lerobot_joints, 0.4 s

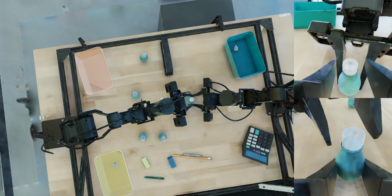R joints -6 112 22 63 1 0, 55 -72 26, 14 87 -47, 99 -16 0, 28. L joints 7 118 51 45 0 2, 54 -56 73, 10 -92 -38, -100 -10 -2, 37. Camera 34 131 1009, 6 -1 -100, -15 -99 0
{"right_j1.pos": -6.2, "right_j2.pos": 111.7, "right_j3.pos": 21.8, "right_j4.pos": 62.7, "right_j5.pos": 1.2, "right_j6.pos": 0.2, "right_grip.pos": 36, "left_j1.pos": 7.3, "left_j2.pos": 117.9, "left_j3.pos": 51.0, "left_j4.pos": 44.9, "left_j5.pos": 0.3, "left_j6.pos": 2.2, "left_grip.pos": 46}

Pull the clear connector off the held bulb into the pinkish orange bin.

{"right_j1.pos": -6.2, "right_j2.pos": 111.7, "right_j3.pos": 21.8, "right_j4.pos": 62.6, "right_j5.pos": 1.3, "right_j6.pos": 0.2, "right_grip.pos": 19, "left_j1.pos": 7.5, "left_j2.pos": 118.6, "left_j3.pos": 52.0, "left_j4.pos": 44.6, "left_j5.pos": 0.3, "left_j6.pos": 2.2, "left_grip.pos": 7}
